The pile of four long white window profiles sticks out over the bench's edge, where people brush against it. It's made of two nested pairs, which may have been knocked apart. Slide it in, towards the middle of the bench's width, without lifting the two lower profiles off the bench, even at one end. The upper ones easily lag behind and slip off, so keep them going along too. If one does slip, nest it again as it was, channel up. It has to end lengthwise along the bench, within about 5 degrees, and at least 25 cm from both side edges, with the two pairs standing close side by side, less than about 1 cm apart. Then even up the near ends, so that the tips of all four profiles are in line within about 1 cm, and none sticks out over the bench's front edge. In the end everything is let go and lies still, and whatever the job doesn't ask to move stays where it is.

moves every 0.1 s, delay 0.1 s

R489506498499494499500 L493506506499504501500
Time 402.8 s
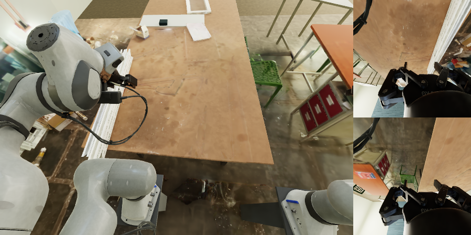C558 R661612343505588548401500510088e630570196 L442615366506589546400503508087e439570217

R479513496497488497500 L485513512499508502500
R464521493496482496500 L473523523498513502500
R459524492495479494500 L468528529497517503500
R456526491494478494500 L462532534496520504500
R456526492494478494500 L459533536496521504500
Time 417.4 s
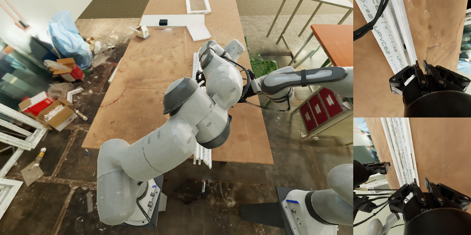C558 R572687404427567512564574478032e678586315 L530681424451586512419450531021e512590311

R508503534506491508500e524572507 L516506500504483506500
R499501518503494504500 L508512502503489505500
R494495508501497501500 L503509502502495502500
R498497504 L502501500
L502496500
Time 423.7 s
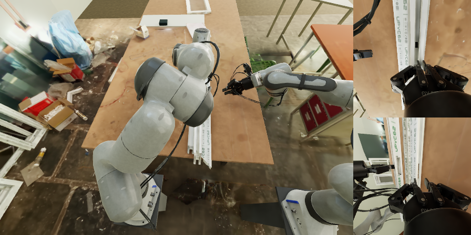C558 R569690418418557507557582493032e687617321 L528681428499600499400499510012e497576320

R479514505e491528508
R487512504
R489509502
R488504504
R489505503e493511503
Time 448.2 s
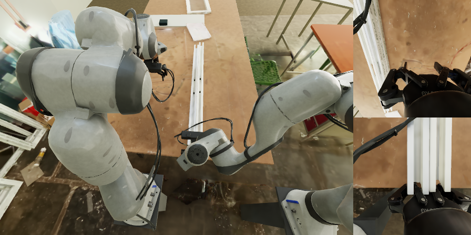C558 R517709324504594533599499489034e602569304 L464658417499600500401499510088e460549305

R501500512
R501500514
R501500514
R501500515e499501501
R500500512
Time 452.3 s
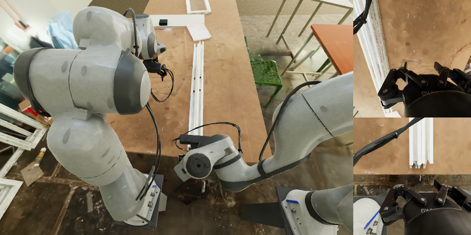C558 R515690311504594534599500488088e607558290 L464658416499600500401499510087e459549304

done
